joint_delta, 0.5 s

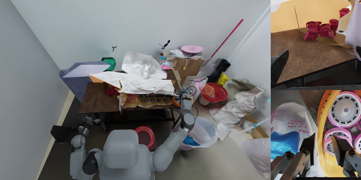R joints 30 43 -69 31 0 -9 -78, 619 -606 90, 11 -22 -97, 91 -37 18, 29. L joints 97 -64 -72 -135 -38 32 25, 423 341 212, 95 -22 -24, -23 -97 -2, 100. Camera -77 -66 1216, 63 1 -78, 1 -100 -1

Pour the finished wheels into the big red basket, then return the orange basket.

R476512501469508515518499
